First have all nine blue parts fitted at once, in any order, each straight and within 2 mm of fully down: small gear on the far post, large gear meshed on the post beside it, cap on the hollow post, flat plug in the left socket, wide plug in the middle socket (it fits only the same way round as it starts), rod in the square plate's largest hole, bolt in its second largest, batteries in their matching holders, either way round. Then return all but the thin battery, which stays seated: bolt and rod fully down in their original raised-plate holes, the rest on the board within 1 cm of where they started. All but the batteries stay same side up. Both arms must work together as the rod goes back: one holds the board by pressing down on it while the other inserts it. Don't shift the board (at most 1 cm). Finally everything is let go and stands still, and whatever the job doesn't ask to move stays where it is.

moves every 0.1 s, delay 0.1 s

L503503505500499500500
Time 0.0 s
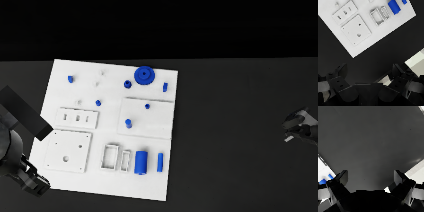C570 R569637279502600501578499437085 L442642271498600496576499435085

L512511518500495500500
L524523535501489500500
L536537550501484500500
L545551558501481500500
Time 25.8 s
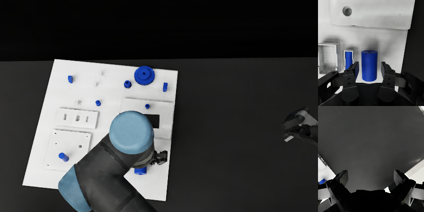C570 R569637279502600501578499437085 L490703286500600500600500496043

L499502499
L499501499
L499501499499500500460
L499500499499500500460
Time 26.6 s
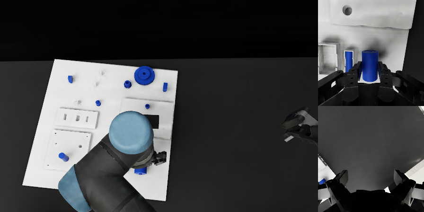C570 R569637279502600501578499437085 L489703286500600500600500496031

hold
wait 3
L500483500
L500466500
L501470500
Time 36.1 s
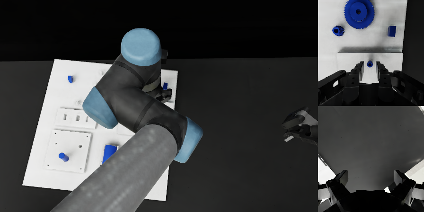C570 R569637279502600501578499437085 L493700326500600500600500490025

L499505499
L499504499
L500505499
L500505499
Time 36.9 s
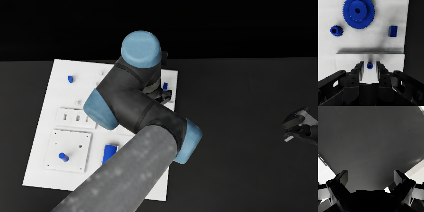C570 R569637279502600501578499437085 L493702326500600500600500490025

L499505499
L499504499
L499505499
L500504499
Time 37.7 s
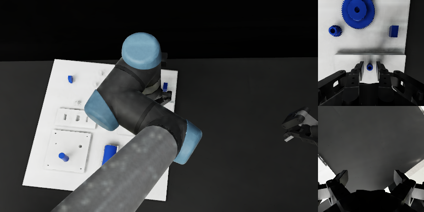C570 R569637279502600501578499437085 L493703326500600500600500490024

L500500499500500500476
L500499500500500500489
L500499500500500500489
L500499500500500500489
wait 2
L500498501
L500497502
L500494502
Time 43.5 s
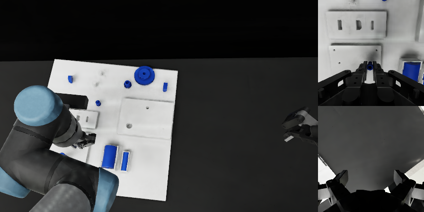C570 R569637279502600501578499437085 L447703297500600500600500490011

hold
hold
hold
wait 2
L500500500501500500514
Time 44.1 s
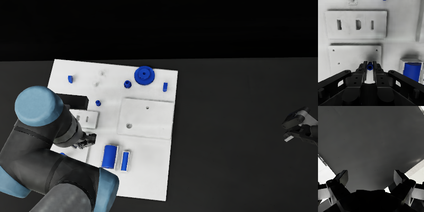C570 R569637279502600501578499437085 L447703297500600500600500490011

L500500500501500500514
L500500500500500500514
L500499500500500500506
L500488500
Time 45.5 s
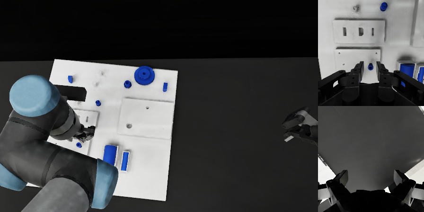C570 R569637279502600501578499437085 L447697303500600500600500491025

L485501586499496500500
L478506588499495500500
L475510581499496500500
L476512564500496500500
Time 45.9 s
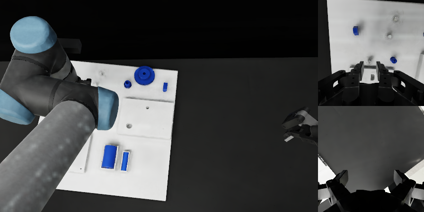C570 R569637279502600501578499437085 L439697338500600500600500497025

L483510540
L491506517
L497503504
L498502500
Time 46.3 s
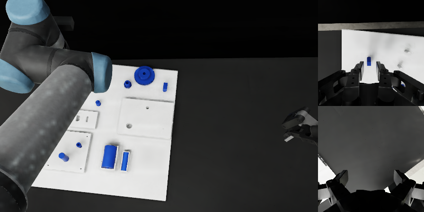C570 R569637279502600501578499437085 L435699348500600501600500499025

L499502499
L499502499
L499502499
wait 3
L499503500
L499505500499499500500
L499506500
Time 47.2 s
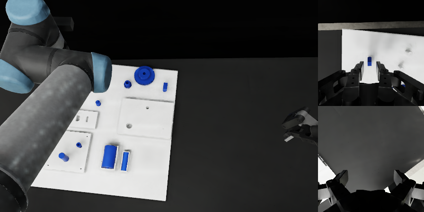C570 R569637279502600501578499437085 L435700348500600500600500499025

L500505500
L500505501500499500500
L500505501
L500505500
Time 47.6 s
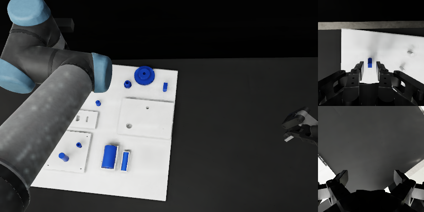C570 R569637279502600501578499437085 L435702348500600499600500501025

L500502500
L500502500
L500503500
L500503500
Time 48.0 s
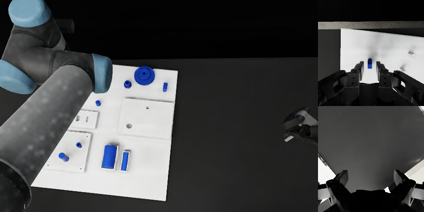C570 R569637279502600501578499437085 L435703348500600499600500501025

L500503500
L500503500
L500504500
L500504499
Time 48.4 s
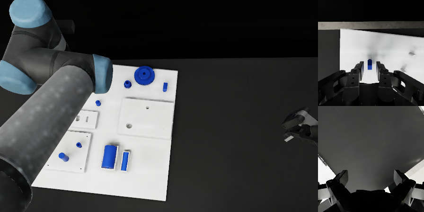C570 R569637279502600501578499437085 L435703348500600499600500501025

L500504499
L500504499
L500503500
hold
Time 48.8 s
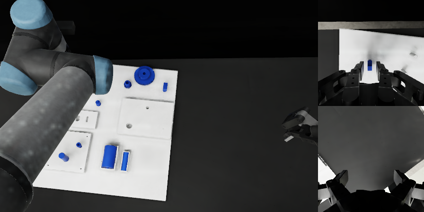C570 R569637279502600501578499437085 L435704348500600499600500501025

L500501499
L500500499501499500475
L500499500501499500475
L500498500500499500476
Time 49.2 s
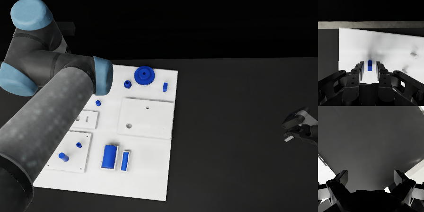C570 R569637279502600501578499437085 L435705348500600500600500502010

L500498500500500500490
L500498500500500500491
L500498501501500500491
L500498501500500500491
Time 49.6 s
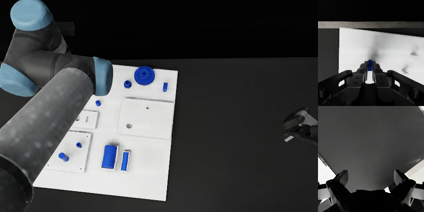C570 R569637279502600501578499437085 L435705348500600500600500502009

hold
hold
hold
L500489500
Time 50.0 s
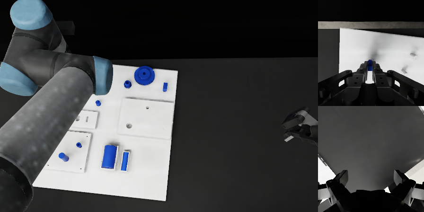C570 R569637279502600501578499437085 L435704348500600500600500502009

L500478500
L500480500
L500491500
hold
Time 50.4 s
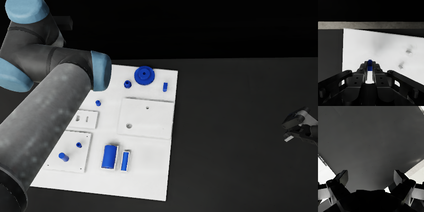C570 R569637279502600501578499437085 L435699348500600500600500502009

hold
L500499492500501500491
L500500471500504500491
L499502445500506500491
L498504429500508500491
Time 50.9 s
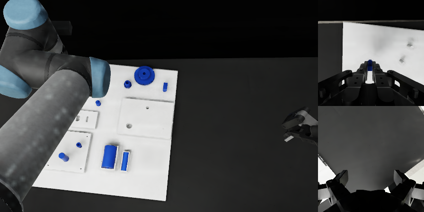C570 R569637279502600501578499437085 L434699341500600499600500499009

L497505430500508500491
L498504449500506500491
L500502476
L501500494
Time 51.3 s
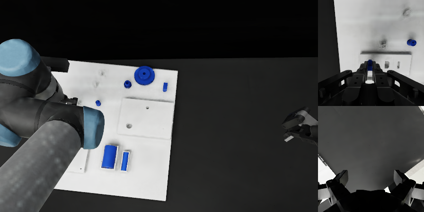C570 R569637279502600501578499437085 L433701319500600499600500491009

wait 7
L501501500
L501502500
L501503499
L500504499
L500504499
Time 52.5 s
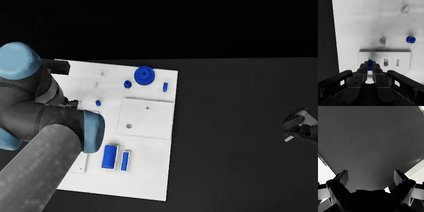C570 R569637279502600501578499437085 L434701318500600500600500490009

L500504500
L500504500
L500504500
L500504500
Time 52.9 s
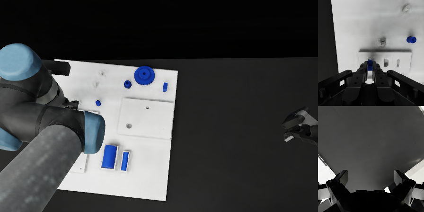C570 R569637279502600501578499437085 L434702318500600500600500490009

L500503500
L500503500
L500503500
L500504500
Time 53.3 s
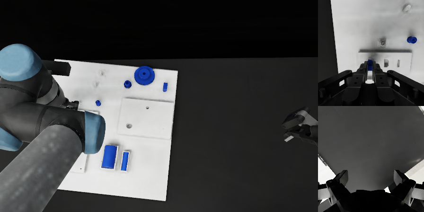C570 R569637279502600501578499437085 L434703318500600500600500490009

L500502500
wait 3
L500502499
L500503499
L500500500
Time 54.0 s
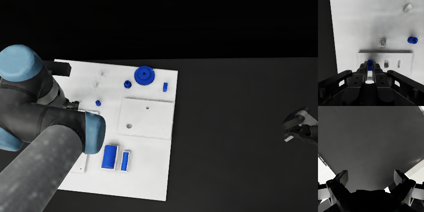C570 R569637279502600501578499437085 L434703318500600500600500491009

hold
hold
hold
L500495500
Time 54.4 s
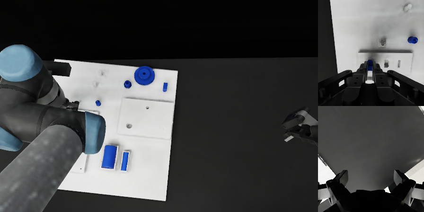C570 R569637279502600501578499437085 L434703318500600499600500491009

L500490500
L500491500
L500495501
L500498502
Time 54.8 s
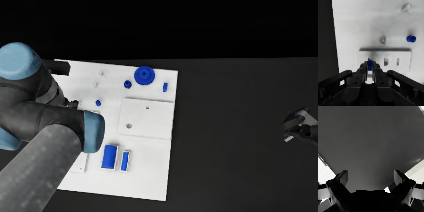C570 R569637279502600501578499437085 L434701318500600499600500491009

L500498502
L500498501
hold
hold
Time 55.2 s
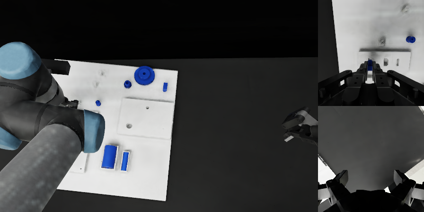C570 R569637279502600501578499437085 L434701318500600499600500491009

hold
hold
L500501500
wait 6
L500502500
L500503500
L500504499
L500504499
L500503499
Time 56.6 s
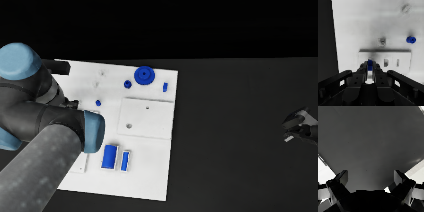C570 R569637279502600501578499437085 L434702318500600499600500491009

L500502500
L500502500
L500503500
L500503500
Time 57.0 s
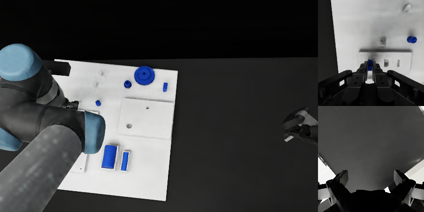C570 R569637279502600501578499437085 L434702318500600499600500491009

L500502500
L500502500
hold
L500502500
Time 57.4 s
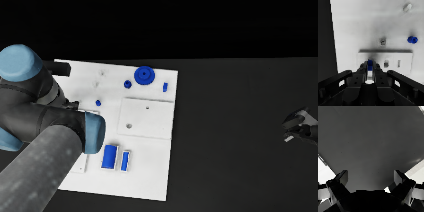C570 R569637279502600501578499437085 L434703318500600499600500491009

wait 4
L500499499
L500498499
L499498500
L499498500
L499498501
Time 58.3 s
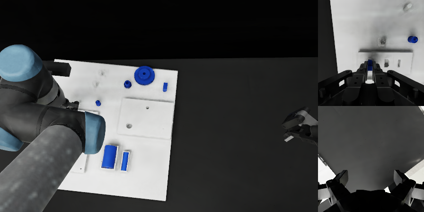C570 R569637279502600501578499437085 L434703318500600499600500491009

hold
hold
hold
L499499500
L499500500
L500500501
L500501501
hold
L500502500
L500502500
L500503500
L500502500
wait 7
L500502499
L500503499
L500503500
L500502500
hold
hold
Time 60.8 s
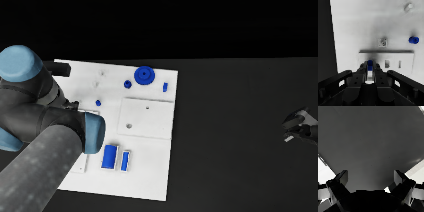C570 R569637279502600501578499437085 L434704318500600499600500491009

L500502500
L500503500
L500503500
L500503500
L500503500
L500503500
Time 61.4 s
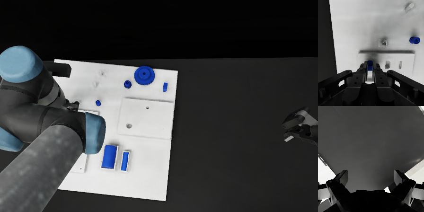C570 R569637279502600501578499437085 L434705318500600499600500491009

L500502500
hold
hold
hold
L500501500500500500514
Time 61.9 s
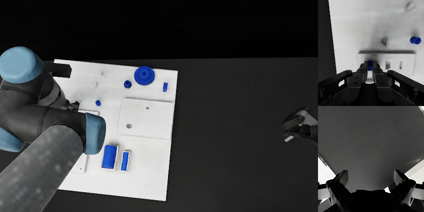C570 R569637279502600501578499437085 L434705318500600499600500491009

L500500500500500500513
L500500500500500500513
L500499500500500500505
L500489500
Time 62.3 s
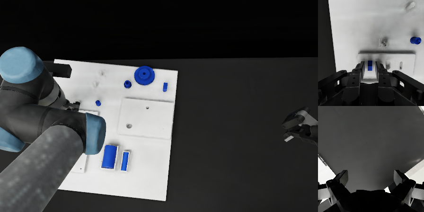C570 R569637279502600501578499437085 L434705318500600499600500491022

L500479499
L500478500
L500484501
L500492502
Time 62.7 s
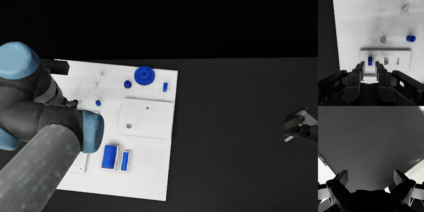C570 R569637279502600501578499437085 L434700318500600499600500491022

L500495501
L500497501
L500497501
L500497501
L500497501
L500498501
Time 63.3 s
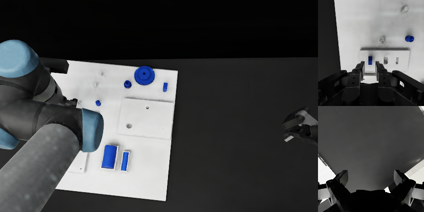C570 R569637279502600501578499437085 L434699318500600499600500491022

hold
L523501513
L567505533
L587508539
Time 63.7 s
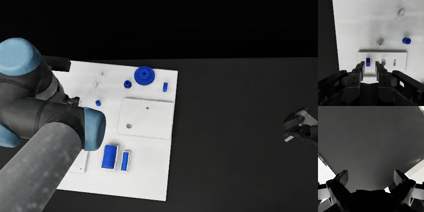C570 R569637279502600501578499437085 L439699321500600500600500491022

L558507523
L518504505
L500502499
hold
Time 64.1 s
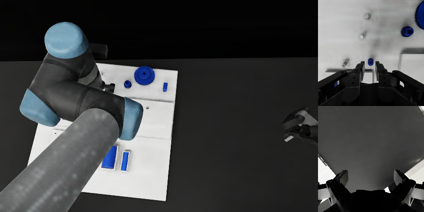C570 R569637279502600501578499437085 L456700329500600500600500491022

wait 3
L501504499
L501506499
L501507499
L500506500
L500506500
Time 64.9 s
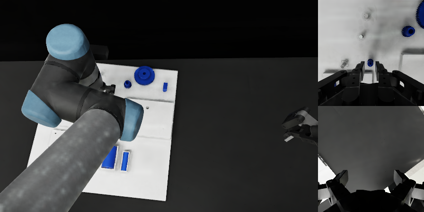C570 R569637279502600501578499437085 L457702329500600499600500491022

L500506499
L500505499
L500505499
L500504500
